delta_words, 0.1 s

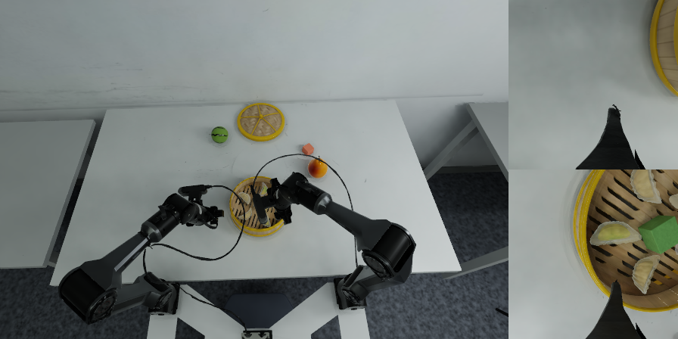R 54 854 372, -16 97 17, -28 -21 94, 54. L -167 865 338, 16 96 25, 99 -17 2, 53. Camera 996, -1 86 52, 100 2 0

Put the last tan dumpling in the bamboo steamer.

done
